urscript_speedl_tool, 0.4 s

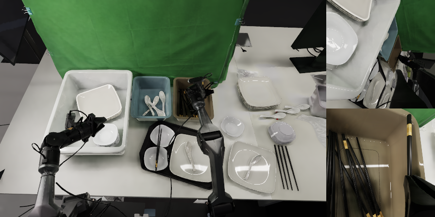R 261 930 707, 41 78 47, 90 -42 -8, 6. L -245 759 420, 52 51 68, 37 -86 36, 29. Camera 1039, 2 84 55, 100 -3 0

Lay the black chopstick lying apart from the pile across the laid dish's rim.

speedl(in_tool([0.000, 0.000, 0.002, -0.01, -0.01, 0.01]), a=5) # right
rq_move(252) # right
speedl(in_tool([0.000, 0.000, 0.000, 0.00, 0.00, 0.00]), a=5) # left
rq_move(179) # left
